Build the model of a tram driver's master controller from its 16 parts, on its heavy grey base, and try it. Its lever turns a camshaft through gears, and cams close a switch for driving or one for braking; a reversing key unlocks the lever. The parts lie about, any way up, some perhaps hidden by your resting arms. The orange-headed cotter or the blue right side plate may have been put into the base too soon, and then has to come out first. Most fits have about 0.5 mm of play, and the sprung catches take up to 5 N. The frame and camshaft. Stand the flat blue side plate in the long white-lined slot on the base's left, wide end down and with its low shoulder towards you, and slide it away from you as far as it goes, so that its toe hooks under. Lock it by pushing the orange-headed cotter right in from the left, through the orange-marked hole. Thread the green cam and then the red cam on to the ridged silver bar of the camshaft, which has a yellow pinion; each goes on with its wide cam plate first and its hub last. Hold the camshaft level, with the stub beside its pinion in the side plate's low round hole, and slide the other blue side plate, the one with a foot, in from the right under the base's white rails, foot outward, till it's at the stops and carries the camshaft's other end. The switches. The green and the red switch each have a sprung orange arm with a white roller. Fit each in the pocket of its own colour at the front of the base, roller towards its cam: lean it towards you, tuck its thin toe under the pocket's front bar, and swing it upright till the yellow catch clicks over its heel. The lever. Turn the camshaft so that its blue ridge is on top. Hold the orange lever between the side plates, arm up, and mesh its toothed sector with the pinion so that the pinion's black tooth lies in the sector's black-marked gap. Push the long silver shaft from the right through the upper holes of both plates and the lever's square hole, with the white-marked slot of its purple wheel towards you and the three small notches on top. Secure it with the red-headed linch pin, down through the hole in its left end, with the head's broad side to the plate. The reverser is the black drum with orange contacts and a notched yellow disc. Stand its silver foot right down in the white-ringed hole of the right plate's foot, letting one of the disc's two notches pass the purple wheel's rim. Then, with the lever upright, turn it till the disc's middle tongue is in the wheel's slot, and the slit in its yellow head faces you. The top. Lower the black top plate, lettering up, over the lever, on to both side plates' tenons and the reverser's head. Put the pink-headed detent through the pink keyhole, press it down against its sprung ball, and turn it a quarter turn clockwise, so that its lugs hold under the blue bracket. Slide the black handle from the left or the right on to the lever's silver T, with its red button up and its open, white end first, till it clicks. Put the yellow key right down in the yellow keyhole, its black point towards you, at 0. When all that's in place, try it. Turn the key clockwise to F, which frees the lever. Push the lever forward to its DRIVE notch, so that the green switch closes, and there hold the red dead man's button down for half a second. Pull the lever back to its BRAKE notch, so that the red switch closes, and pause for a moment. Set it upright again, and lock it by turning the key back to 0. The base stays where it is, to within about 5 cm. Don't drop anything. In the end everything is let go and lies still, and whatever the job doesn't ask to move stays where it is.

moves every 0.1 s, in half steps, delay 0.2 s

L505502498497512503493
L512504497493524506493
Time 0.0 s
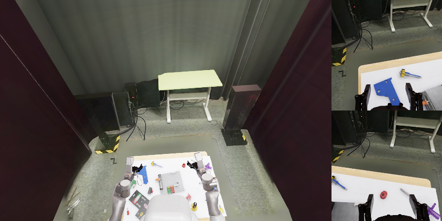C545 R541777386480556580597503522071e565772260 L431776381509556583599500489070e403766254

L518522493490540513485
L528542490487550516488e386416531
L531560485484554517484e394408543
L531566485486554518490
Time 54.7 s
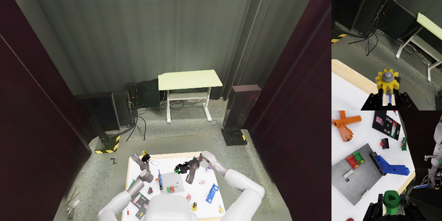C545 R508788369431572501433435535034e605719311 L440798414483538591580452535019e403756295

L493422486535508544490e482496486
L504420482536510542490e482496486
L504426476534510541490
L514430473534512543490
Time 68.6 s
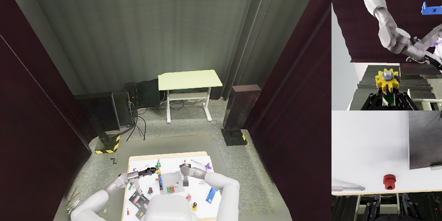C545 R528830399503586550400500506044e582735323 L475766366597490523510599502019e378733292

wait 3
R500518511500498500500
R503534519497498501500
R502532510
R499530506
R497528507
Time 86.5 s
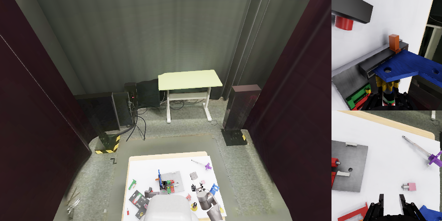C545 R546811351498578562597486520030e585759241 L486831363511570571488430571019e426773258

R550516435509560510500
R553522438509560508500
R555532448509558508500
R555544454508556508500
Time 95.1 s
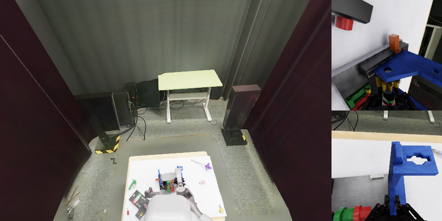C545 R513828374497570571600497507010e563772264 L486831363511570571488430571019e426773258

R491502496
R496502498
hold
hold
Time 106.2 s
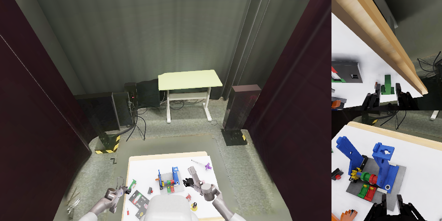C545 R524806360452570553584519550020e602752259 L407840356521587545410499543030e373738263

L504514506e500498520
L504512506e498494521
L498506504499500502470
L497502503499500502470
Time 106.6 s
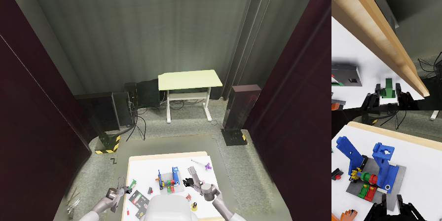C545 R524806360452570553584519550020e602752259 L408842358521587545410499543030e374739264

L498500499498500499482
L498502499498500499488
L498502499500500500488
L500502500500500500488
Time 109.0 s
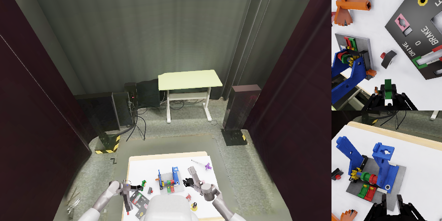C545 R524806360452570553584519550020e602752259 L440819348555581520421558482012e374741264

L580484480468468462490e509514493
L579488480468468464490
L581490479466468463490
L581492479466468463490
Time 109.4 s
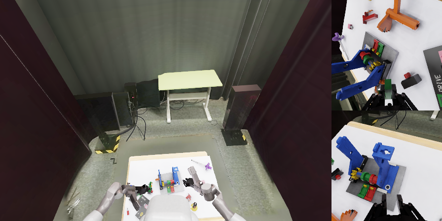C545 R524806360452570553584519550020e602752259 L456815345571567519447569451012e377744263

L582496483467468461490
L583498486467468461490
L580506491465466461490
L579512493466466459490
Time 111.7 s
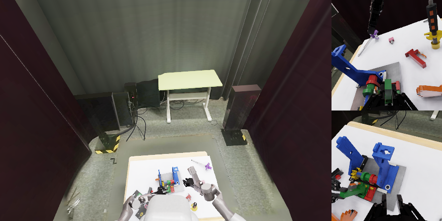C545 R524806360452570553584519550020e602752259 L491822346589530536522540411012e399764257

L501504498498500510490
L505502498497500512490
L509504495498502510490
L509504495498502510490
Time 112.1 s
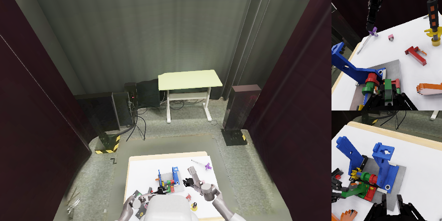C545 R524806360452570553584519550020e602752259 L491823346587534536521540411012e399764257

L508504497498500510490
L507502499499500508490
L506502496499500508490
L509502495499502508490
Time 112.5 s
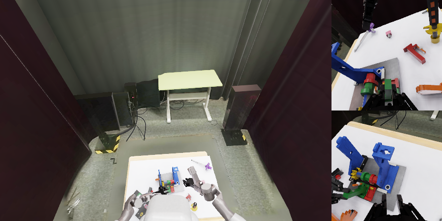C545 R524806360452570553584519550020e602752259 L492823346585540535518541410013e399764257

L508502497499502508490
L505502498
hold
L502502496
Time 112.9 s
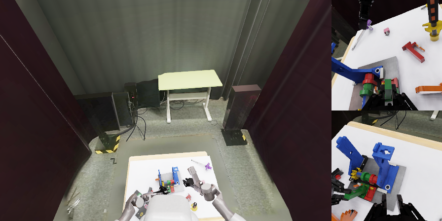C545 R524806360452570553584519550020e602752259 L493824346583544535516541410013e399764258

L502502496
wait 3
L502500494496500498490
L505498489492500499490
L504498495486500498490
L500498504484500497490
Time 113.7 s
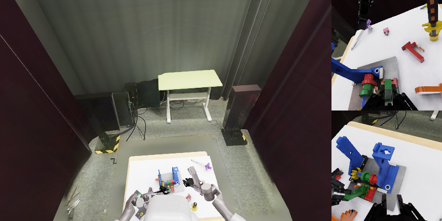C545 R524806360452570553584519550020e602752259 L493824345582545534516539409013e399764258

L499498508484500497490
L500500511482500496490
L500500511483500495490
L500500511485500495490
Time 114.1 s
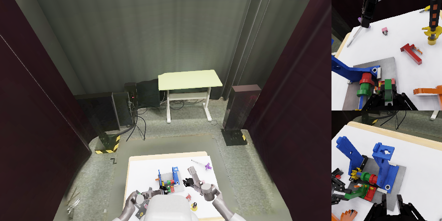C545 R524806360452570553584519550020e602752259 L493823346583548529517529406012e399764260

L499500508487500499490
L499500506490500498490
L499502506490500498490
L499502506490500498490
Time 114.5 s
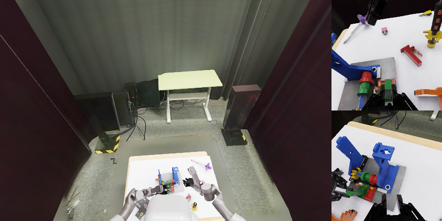C545 R524806360452570553584519550020e602752259 L493823348584548524517519403012e400765263

L499502506490500498490
L499502506490500498490
L499502506492500499490
L500502504492500499490
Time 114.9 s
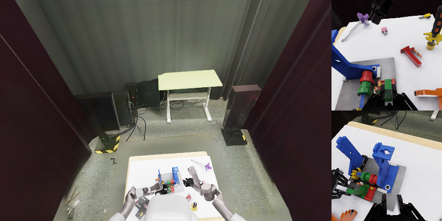C545 R524806360452570553584519550020e602752259 L493824349585549521517512402012e401765265

L499502506490500498490
L499502506490500498490
L499502506492500499490
L499502506492500499490
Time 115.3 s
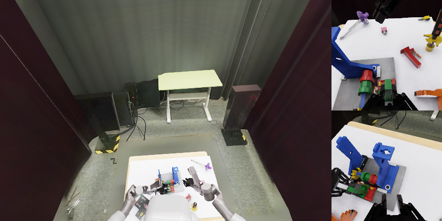C545 R524806360452570553584519550020e602752259 L493824350585549518517506402012e402765268

L499502506490500498490
L499502506490500498490
L500502504
hold
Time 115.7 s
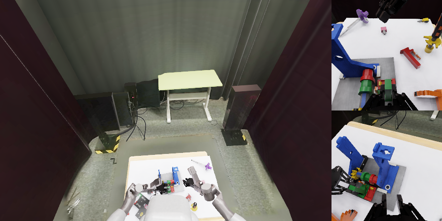C545 R524806360452570553584519550020e602752259 L492824351586549515517500401012e403766270

hold
hold
L500502500500498500514
L500502500500498500512
L500502500498500499509
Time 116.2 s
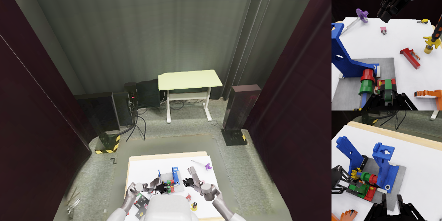C545 R524806360452570553584519550020e602752259 L492824352586549514517499401013e403766271

hold
hold
hold
hold
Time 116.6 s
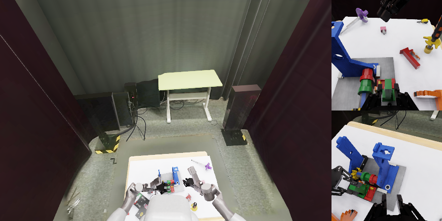C545 R524806360452570553584519550020e602752259 L492824351586549513517498401023e403766271

R506504502491502505500 L487490499
R509508504484504513500 L473480497502500501500
R516508513479506517500 L457476494
R519510512476506520500 L450476489
R520510515474506519500 L459482489504508502500
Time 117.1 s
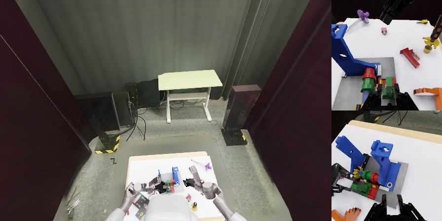C545 R524807359449571548584529547020e601753260 L489821351586549514517499401023e401765270

R520510515474506519500 L470488489509514504500
R517506516478506516500 L487490485524530510500
R516506513481506514500 L498492480534544517500
R509502510490504509500 L515490476539554517500
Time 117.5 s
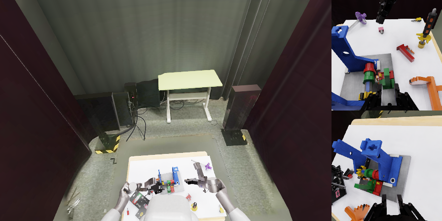C545 R527809360441572537580546538020e601754263 L483818349587549511512502401023e396762268

R503500508e514486513 L521490476542558518500
R498498504e518482510 L526494476542560518500
L530494476542560518500e500478561
L534496478543558517500e502476562
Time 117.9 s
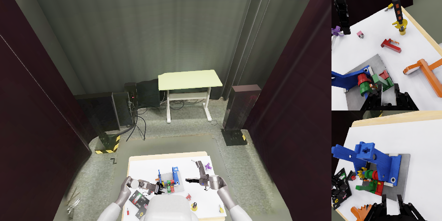C545 R529810361437571533578555531020e601754267 L485817344580560493469531410023e395759277

L532498477542560518500
L535500476542560518500
Re513486506 L540498478543560517500
Re515484506 L541500476542560518504e521480557
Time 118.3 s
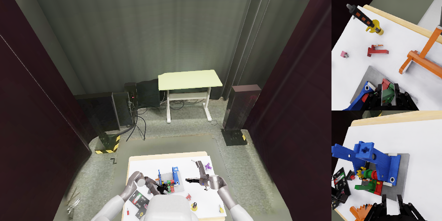C545 R529810362437571533578554532020e602752267 L491817339565574483432547444023e396756288

L540500478542558518500e523476558
L540504478542560518500
L543506477543560517500
L544510478543560517500
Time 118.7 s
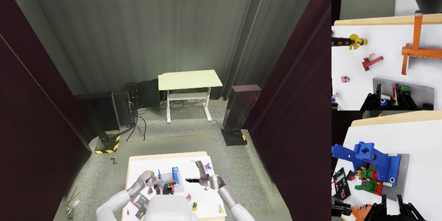C545 R529810362437571533578554532020e604751268 L498817335547587484412547492026e401753298

L543512477540558518500e545482548
Re511488505 L544518478540558518500e549478552
Re513488506 L541522481542560518500
L541532481538556519500
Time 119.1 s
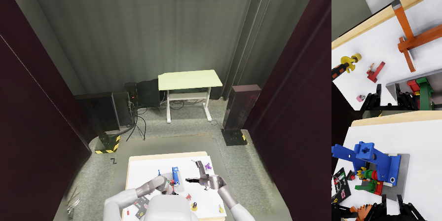C545 R529810362437571533578555532020e604751268 L507820331531595496414530541026e410752306

L542538483536552518500
L531540489527538514500e548482530
L520538494518528508500e536478529
L504522506511514505500
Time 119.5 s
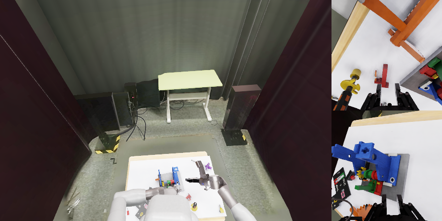C545 R529810362437571533578554532020e605750269 L515826328521597512434506575026e421750312

L497508503
L498500504
hold
hold
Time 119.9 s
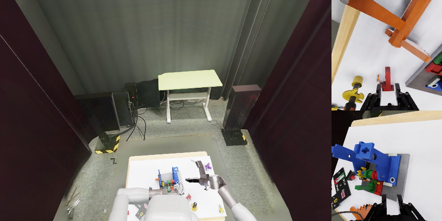C545 R529810362437571533578554532020e605749269 L517830328520597516441499581026e425748315

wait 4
L506522502
L510540502
L506536501
L504530500
L506526502
L504526500e514498504
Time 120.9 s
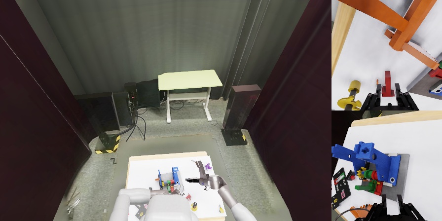C545 R529810362437571533578554532020e605749269 L518835329520597516441499581026e427749315

L504522500e514498504
L501518503
L500514504
L502514501
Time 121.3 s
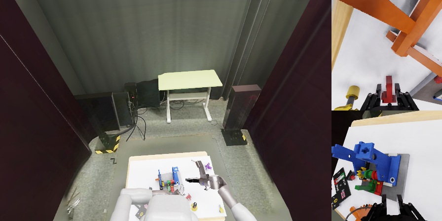C545 R529810362437571533578554532020e605749269 L519840330520597516441499581026e430749315

L504516500
L503516499
L501510498497500501473
L501504498497500501473
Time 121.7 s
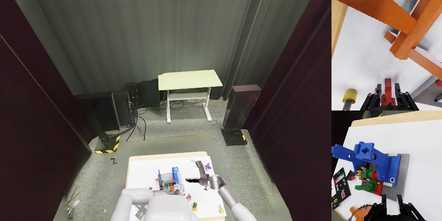C545 R529810362437571533578554532020e605749269 L520842330520597516441499581026e431749315

L501500498500500500484
L499500497500500500488
L499500497500500500488
L501500498500500500488
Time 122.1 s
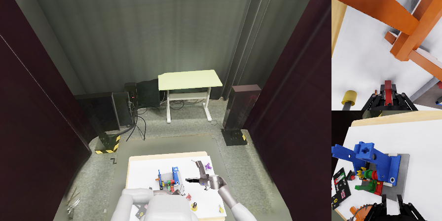C545 R529810362437571533578554532020e605749269 L520843330520597515441499581012e432749315

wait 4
R503492499512494498500 L500484500
R504486500522488499500 L502468501
R511480490535478495500 L499452502
R516476483546472494500 L497444503499498497490
R520474478551468494500 L481440494491490492490
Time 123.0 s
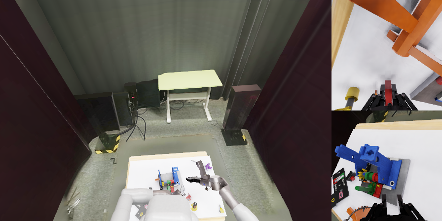C545 R530807363436567538576549543020e608746268 L520839330519597515441499581012e430749315

R522476475553466493500 L467438486485482485490
R522476479553466493500 L461434494475470478490
R524478480553468493500 L466430498468460473490
R524478484555468493500 L476434511465454470490
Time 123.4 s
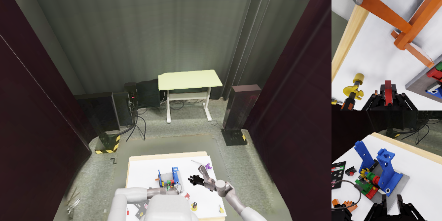C545 R533800361428552546563523574020e615735264 L515828327525596508434511574012e420747314

R521478483555468493500 L482440516463454469490e427488473
R519480486555468493500 L490446524463452469490e440490472
R516478489555468493500e486526492 L492450529463452471490
R508480497554470495500e477542497 L495454531462452472490
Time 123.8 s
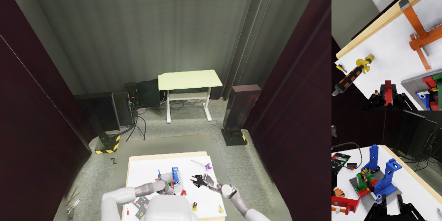C545 R536794358418535546543485589020e617732262 L512815328546589494421543543012e405746309

R500480504554472497500 L497456536461450474490
R492488509540480498500 L503458538461450474490
R485494513527488499500 L507460540459452474490
R488498508513494499500 L510462542458452475490
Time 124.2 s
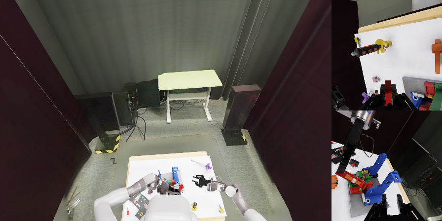C545 R537790356410522537522450584020e613738262 L512804333565575490425566500012e397746303

R496500505 L511464544460452476490
L515464546460454476490
L519466547458454475490
L525468552460456476490
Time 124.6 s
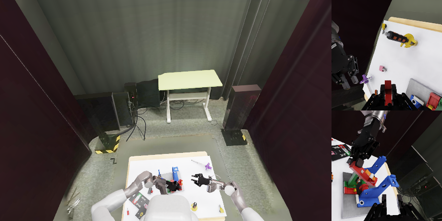C545 R536789358409519536519443580020e611742264 L515796341581559495445571456012e395748298

L528468551461460479490
L528474545472470484490
L527480538481480488490
L530488531490490493490
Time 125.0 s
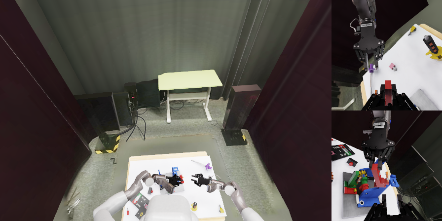C545 R536789358409519536519443580020e611742264 L519789351589546505473561426012e398752295

L533492530
L522494519
L508498508
hold
